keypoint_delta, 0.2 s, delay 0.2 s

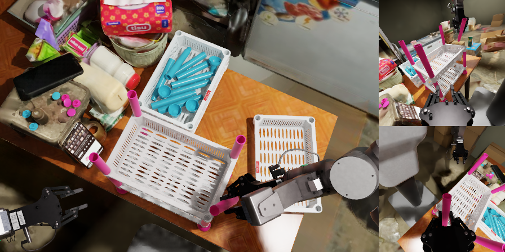R 77 726 97, -71 70 -11, -31 -17 93, 19. L -238 790 115, 90 25 37, 33 18 -93, 28. Camera 1018, 0 94 34, 100 0 0

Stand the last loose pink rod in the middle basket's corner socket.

R488497484457453522476465489 L500500500499499504502501496
